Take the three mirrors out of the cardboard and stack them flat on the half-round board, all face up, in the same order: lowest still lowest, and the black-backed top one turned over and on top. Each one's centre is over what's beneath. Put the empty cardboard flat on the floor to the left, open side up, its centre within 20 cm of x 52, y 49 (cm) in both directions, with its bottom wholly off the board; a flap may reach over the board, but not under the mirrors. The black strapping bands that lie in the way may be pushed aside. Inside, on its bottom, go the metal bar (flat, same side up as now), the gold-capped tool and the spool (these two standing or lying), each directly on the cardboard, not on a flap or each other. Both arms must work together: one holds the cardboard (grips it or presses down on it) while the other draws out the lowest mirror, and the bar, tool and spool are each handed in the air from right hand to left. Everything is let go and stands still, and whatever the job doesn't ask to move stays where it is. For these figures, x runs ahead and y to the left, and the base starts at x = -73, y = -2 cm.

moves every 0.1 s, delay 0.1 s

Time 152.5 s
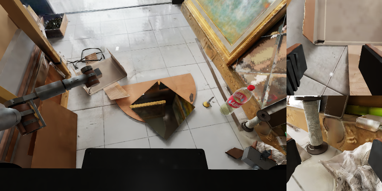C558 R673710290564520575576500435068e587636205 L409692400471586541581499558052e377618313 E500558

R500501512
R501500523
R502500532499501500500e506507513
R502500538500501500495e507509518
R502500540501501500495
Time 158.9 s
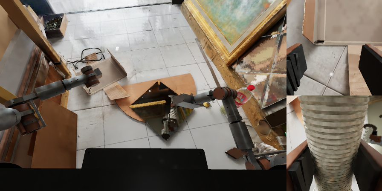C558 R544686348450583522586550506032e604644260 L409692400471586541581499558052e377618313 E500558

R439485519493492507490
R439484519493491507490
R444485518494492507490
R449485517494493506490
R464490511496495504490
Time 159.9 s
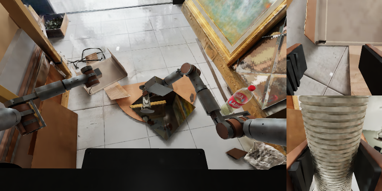C558 R504677359435576496575565513032e581628291 L409692400471586541581499558052e378618313 E500558

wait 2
B503496499
B506493498
B510489497
B512486497
B513485496
B513485496
B513485496
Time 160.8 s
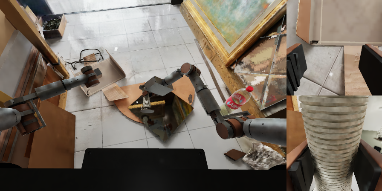C558 R503675358435575497575565512032e579626288 L408690399472586542582499557052e376616312 E500558

B513485496
B513485496
B513485496
B513486497
B513486497
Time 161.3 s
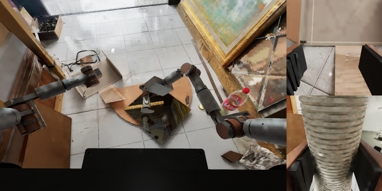C559 R503680358435575496575565513032e580631290 L408695398471586541581499559052e377621311 E500558

B512486496
B512485496
B512485496
B513485496
B513485496
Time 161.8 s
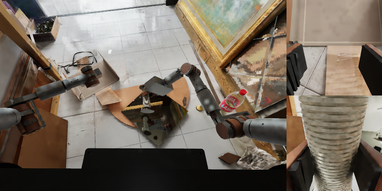C558 R507674364435575495574565514032e584625297 L411689404471586541581499559052e381615317 E500558

B513485497
B513485497
B513485496
B513486496
B513486496
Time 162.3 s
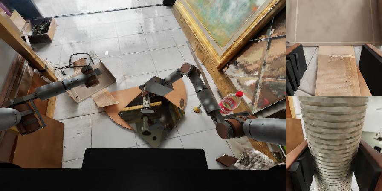C558 R501681362435575495574565514032e579632295 L405696401471586541580499560052e375622313 E500558

B513486496
B513485496
B513485497
B513485497
B513485496
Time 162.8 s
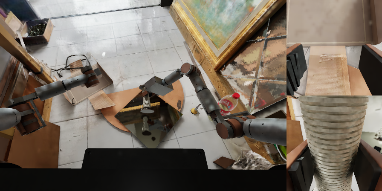C558 R501677359435575495574565514032e579628292 L405692398471586541580499560052e375618310 E500558

B513485496
B513485496
B513485496
B512486496
B512486497
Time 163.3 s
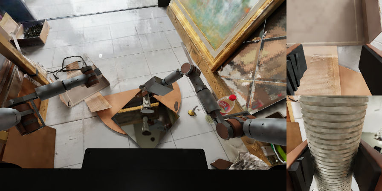C559 R498683355435575496575565513032e575634287 L403697396471586541581499558052e372623308 E500558

B512486497
B513485496
B513485496
B513485496
B513485496
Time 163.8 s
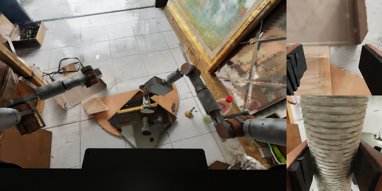C558 R504675358435575496575565513032e580626289 L409689399471586541581499558052e377616312 E500558

B513485496
B513485496
B513485496
B513486497
B513486497
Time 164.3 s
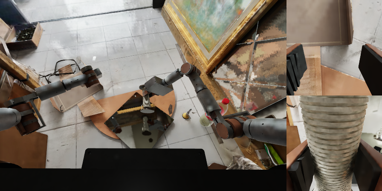C558 R499675362435575495574565514032e577626295 L403690401471586541580499560052e374616313 E500558

B513486497
B513485496
B513485496
B513485496
B513485496
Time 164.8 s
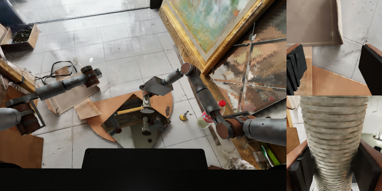C559 R503677358435575496575565513032e580628290 L408692398471586541581499559052e377618310 E500558

B513485496
B513485496
B509489498
B506493499
hold
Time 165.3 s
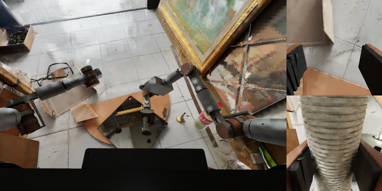C558 R507679358435575496575565513032e584630290 L412694398471586541581499559052e381620311 E500558

hold
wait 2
L506498496501502499500
L512496491501503498500
L521493483502505495500
L530489477504507493500
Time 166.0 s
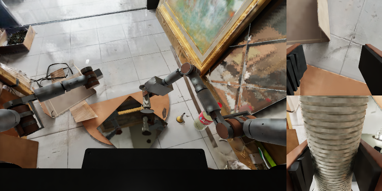C558 R507679358435575496575565513032e584630290 L416692395475587543583496556052e379621309 E500558

L538487469504509492500
L544485465505510490500
L546484464505511489500
L544485464504511490500
L546484464505511490500e502519472
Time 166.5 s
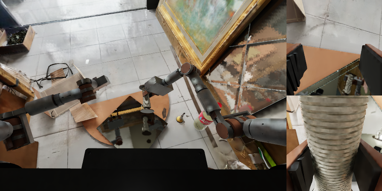C558 R507679358435575496575565513032e584630290 L438683378499584553589477539052e373628298 E500558

L546484463505511490500e506522469
L546485462504510490505
L545485463505511490505
L546483463505511490500
L546483463504511490500e514519467
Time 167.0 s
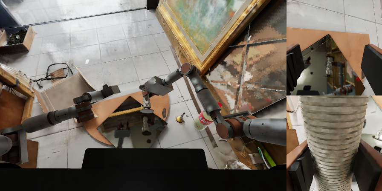C558 R507679358435575496575565513032e584630290 L462674359526576559589457516057e374636285 E500558

L546484464505511490500e518520462
L545486464504510489500
L544492471504510490505
L543499478504509491505e517511474
L536506487503508493508e518510475
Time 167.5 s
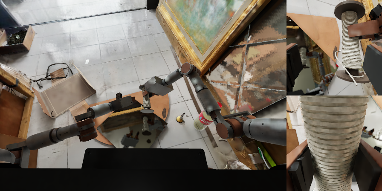C558 R507679358435575496575565513032e584630290 L488666341552563558580440494061e380643272 E500558

L530511494502506494507
L520510500502504496500
L511510502
L505505501e508503491
L502501500e505503490
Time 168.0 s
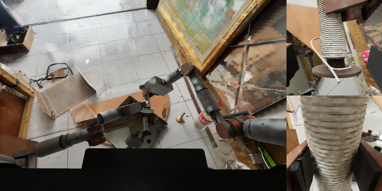C558 R507679358435575496575565513032e584630290 L500671339561557555574435485068e386646266 E500558

hold
hold
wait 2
L503504503501500499500
L507509507
L511513511
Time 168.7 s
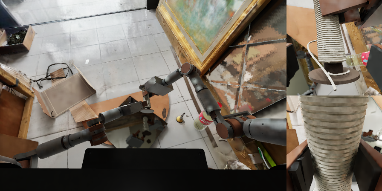C558 R507679358435575496575565513032e584630290 L501672340562556555573434484068e388646264 E500558

L514515513
L514514512e519502498
L513512511e519502497
L510509509
L507507507
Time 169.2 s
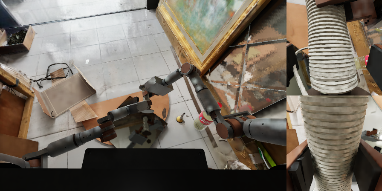C558 R507679358435575496575565513032e584630290 L508679345562556555573434485068e396647264 E500558

L504503504500500500460
L501500501500500499460
L500500500500500499460
L500500500500501501464
L500500500501501501465
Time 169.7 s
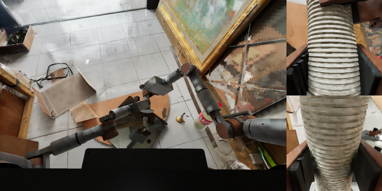C558 R507679359434575496575565513032e584630290 L509681347562556555573433487036e398646265 E500558

L500500500501501501466e502501496
hold
hold
hold
hold
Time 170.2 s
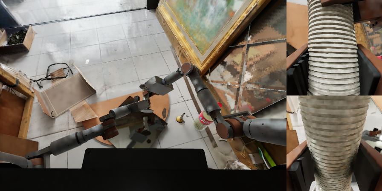C558 R507679359434575496574566513032e584630290 L509681347562556555573433486035e398646265 E500558

hold
hold
hold
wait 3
R500500499500500500515
R500500500500500500515
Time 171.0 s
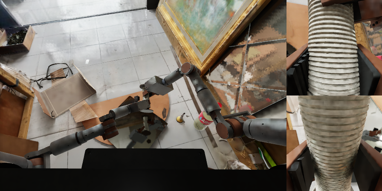C558 R507679359434575496574566513035e584630290 L509681347562556555574434485034e398646265 E500558

R500501500500500500509 L500501500500500500469
L500501500500499499469
L500500500500499499469
hold
R502498500500500500516
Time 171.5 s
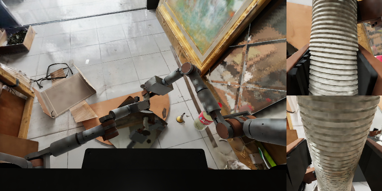C558 R507678359434575496574566513047e584630290 L509681347562556555573434485032e398647264 E500558

R504495500500500500516 L499500500
R511487501 L495497497
R518481502 L492495495
R528483504502496498500 L479495496498498502490
R536485506504493497500 L467496498497496504490
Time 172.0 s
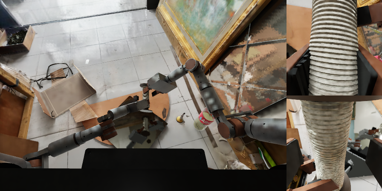C558 R512672358435575495574565515063e588630291 L506678346562556556573433486032e396647264 E500558

R546499509508486494500 L454499505497494505490
R552510512511480491500 L444503510495492507490
R556517513512477489500 L439505513495491508490
R558521514513475489500 L438505515495491507490
R559522514513475489500 L437506516494490508490
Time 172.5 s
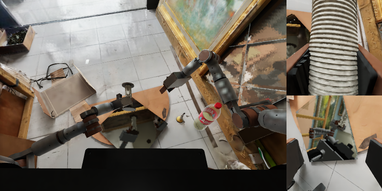C558 R539675363449585490571548552063e603627300 L479679350547567557582442501032e383645264 E500558

R560522514513475488500 L437506516495490508490
R560523514513474488500 L437506515495490508490
R559522514513474488500 L436506515494490508490
R559522513513475488500 L437505515494491508490
R560523513513475488500 L436505516495490508490
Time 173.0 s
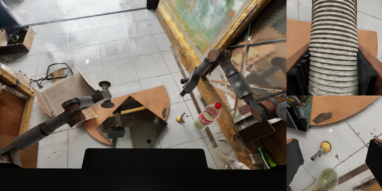C558 R570687370474596494541517590063e621623304 L444683358524580555588458523032e369641267 E500558

R558524511512475489500 L437508515495491508490
R558526508511477489500 L438511514495491507490e472484511
R557528503510479490500 L438514513496492506490e471484507
R556531498510480491505 L438518512497494506490
R551532492508483492508 L439522510497493506490
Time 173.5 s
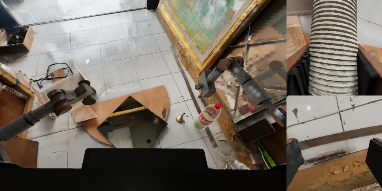C558 R601701376494599510497490599065e638623298 L411689366505586550587472540032e355633272 E500558

R545532487506486493500 L439522509496493506490
R533531482504491496500 L439522509496494506490
R524529477502496498500 L439522509496494505490
R518526476 L438523509496494505490
R513523477 L438523510497494506490
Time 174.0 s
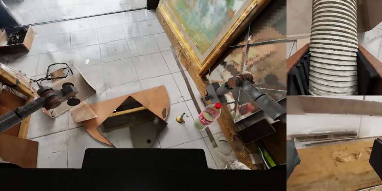C558 R620717368500598519478481596070e651626286 L378702371490590543584484552032e346627273 E500558

R508516483 L439522509497493506490
R505511489 L440521509497493505490
R503506495 L443522510497494505490
R501502498 L444523509496494505490
L457523509497496503490
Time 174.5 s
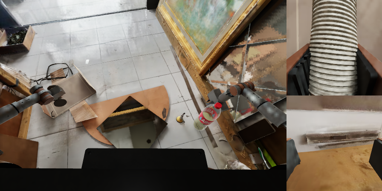C558 R623723362500598519477481596071e654627280 L346714376477591535578496562032e344623279 E500558

L468523509499497502490
L480524507
L493523506
L496517504
L499510503
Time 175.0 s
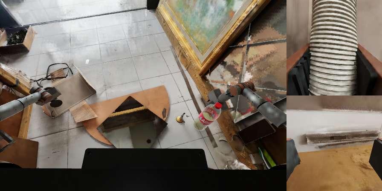C558 R623723361500598519477481596071e654627280 L332726381473590533576499566032e350622288 E500558

L499505501
hold
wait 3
L500501500
L499502500
L500503500
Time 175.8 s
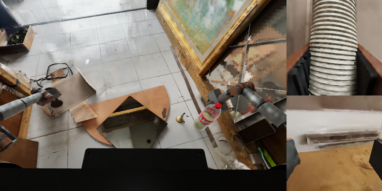C558 R623723362500598519477481596071e654627280 L332728381473590533575499566032e352623290 E500558

L500503500
L500503500
L500503500
hold
L501502500
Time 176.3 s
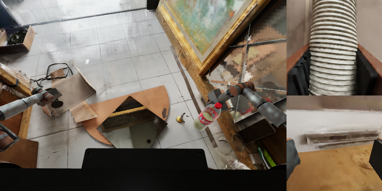C558 R623723362500598519477481596071e654627280 L332730381473590533575499566032e353623290 E500558

L500502500
L500502500
L500503500
L500503500
L500502500
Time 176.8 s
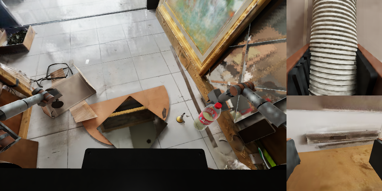C558 R623723362500598519477481596071e654627280 L332731381473590533575499566032e354623291 E500558

L500502500
L500502500
L500503500
L500503500
L500502501
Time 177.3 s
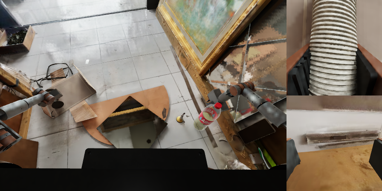C558 R623723361500598519477481596071e654627280 L332732381473590533575499566032e354623291 E500558

L500500500
L500500500
hold
hold
hold
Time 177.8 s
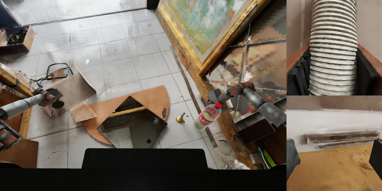C558 R623723361500598519477481596071e654627280 L332732382473590533576499565032e355623292 E500558

hold
R500501499500498500500
R500502498500496500500
R500505497499492499500 L500500500500500500517
R499507495499489499500 L500500500500500500517
R499507495500489500500 L500500500500500500524
R500507494500488500500 L501499500500500500512
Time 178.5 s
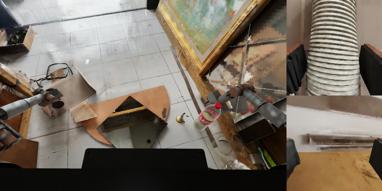C558 R623725360499598518465482592071e655627280 L332732382473590533576499565054e354623291 E500558

R500508494500489500500 L503491497
R500509495500490500500 L504485494
R501511496499494500500 L509476493
R502512496 L511468491
R502512497 L518462495
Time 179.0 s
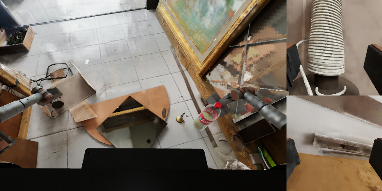C558 R624730358496598518451483585071e655627280 L336723380473591533576499565063e349623286 E500558

R502513497 L526458500
R501509498 L528457505
R500505499 L530456507
R500503499 L523468506
L515480505
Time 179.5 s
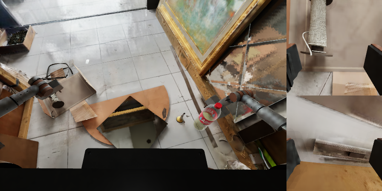C558 R624734357496598518451483585071e654628279 L349701380473590533576499565063e344620283 E500558

L507490502
L502497501
hold
hold
R500502500
R500502500501499500500
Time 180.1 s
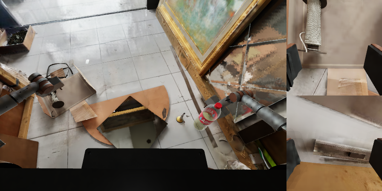C558 R624734357496598518450483585071e653628279 L352698381473590533576499565063e344620284 E500558

R500502500
R500503500
R499503500
R500503500
R500502500
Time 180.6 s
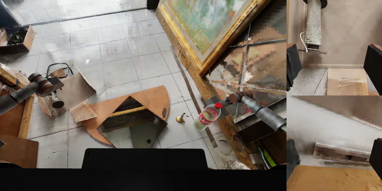C558 R624735357495598518450482585071e653629279 L352698381473590533576499565063e344620284 E500558

R500502500
R500503500
R500503500
R500503500
R500503500
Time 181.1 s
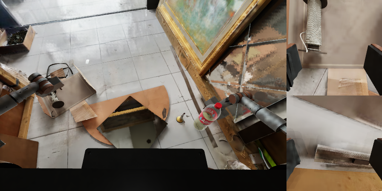C558 R624737356495598518450482585071e652629279 L352698381473590533576499565063e344620284 E500558

R500503500
R500503500
R500503500
R500503501
R500503501
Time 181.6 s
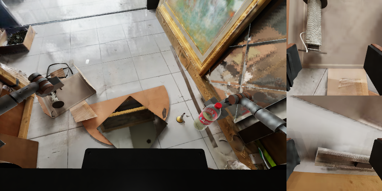C558 R624738356495598518450482585071e652629279 L352698381473590533576499565063e344620284 E500558

R500500500
R500500500
hold
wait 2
R499500503
R498499506
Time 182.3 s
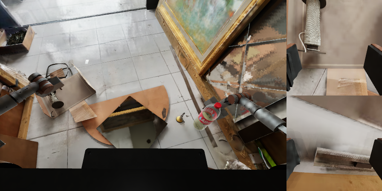C558 R623738357495598518450482585071e651629279 L352698381473590533576499565063e344620284 E500558

R495499510500499500500
R493499513500497500500
R500500500500500500500 B500500500
R500500500500500500500
R503503500
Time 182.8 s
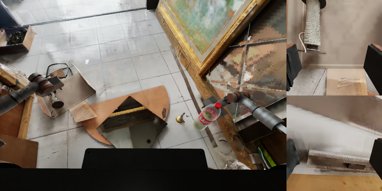C558 R623738358495598517450483585071e650630280 L352697381473590533576499565063e344620284 E500558

R501500498
hold
hold
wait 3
R500499500
R500498500
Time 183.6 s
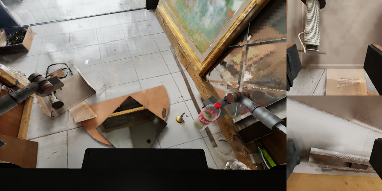C558 R622738358495598517449483584071e649629281 L352697381473590533576499565063e344620284 E500558

R500498501
R498499504
R497500508501500500500
R494500510502498501500
R492500510501496501500
